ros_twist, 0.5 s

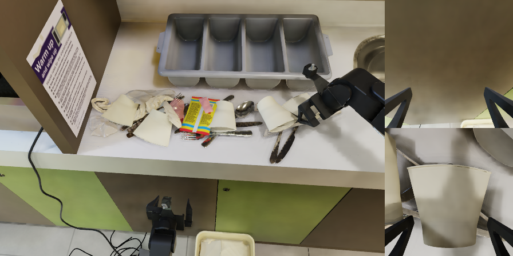R 541 -181 941, 26 23 -94, 65 -76 0, 96. L 368 219 643, 93 -4 -36, -4 -100 0, 99. Camera -15 80 1650, 56 8 -83, 9 -100 -4

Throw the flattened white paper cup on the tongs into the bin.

right_twist: {linear: {x: 0.000, y: -0.001, z: 0.000}, angular: {x: 0.00, y: 0.00, z: 0.00}}
right_gripper: {position: 0.097}
left_twist: {linear: {x: 0.000, y: 0.000, z: 0.000}, angular: {x: 0.00, y: 0.00, z: 0.00}}
left_gripper: {position: 0.099}
